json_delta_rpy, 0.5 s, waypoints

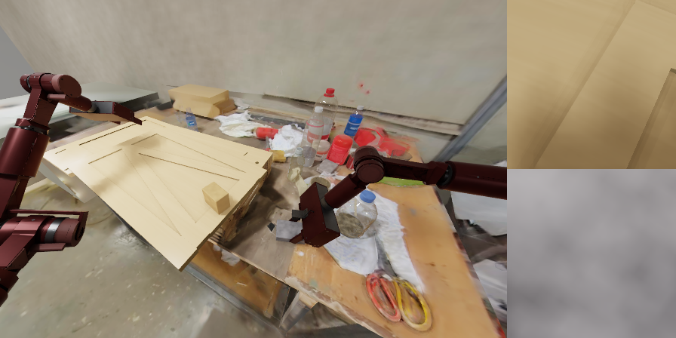R 509 -134 23, 5 40 -91, 99 -13 0, 63. L 906 551 222, 74 -4 -67, -6 -100 0, 91. Base. Camera 220 1 529, 77 0 -64, 0 -100 0

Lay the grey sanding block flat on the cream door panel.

{"right": {"position": {"x": 2.3, "y": 0.8, "z": 51.0}, "rotation": {"roll": 0.1, "pitch": -0.4, "yaw": 0.2}, "grip": 0.59}, "left": {"grip": 1.00}}
